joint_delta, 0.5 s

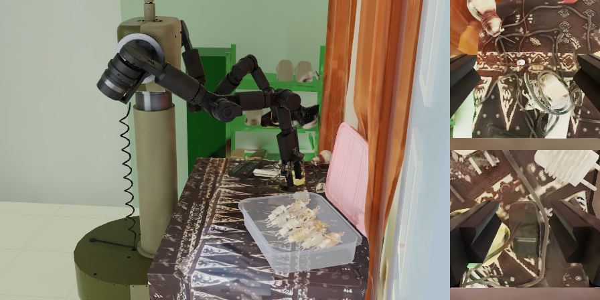R joints -38 112 72 -32 0 76 62, 593 -28 55, 19 8 -98, -54 -83 -17, 45. L joints -109 -108 135 -105 22 108 -37, 582 200 167, 51 0 -86, 0 -100 0, 78. Torso joints 48. Base. Camera 493 -1929 864, -8 94 -34, 100 9 0

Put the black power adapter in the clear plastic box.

R542516497651513391510502 B500500500
